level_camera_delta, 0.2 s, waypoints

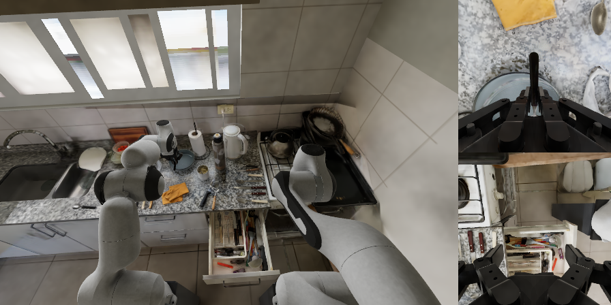R 257 769 388, 2 100 -4, 2 -4 -100, 85. L -385 966 788, -4 100 -1, -99 -4 -9, 10. Camera 1268, -2 75 67, 100 3 0

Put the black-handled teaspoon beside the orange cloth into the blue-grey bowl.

L500507554502507495490
